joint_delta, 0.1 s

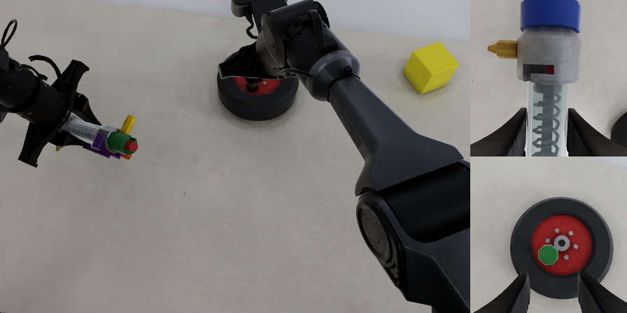R joints 31 128 -111 -2 46 4, 503 -37 137, 46 23 -86, 44 -90 0, 40. L joints 3 106 -65 -28 48 -50, 366 226 97, 17 -34 -92, 92 -28 27, 30. Camera 10 -61 722, 48 7 -87, 14 -99 0

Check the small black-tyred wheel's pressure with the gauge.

R502507488508506498501 L500500500500500500470
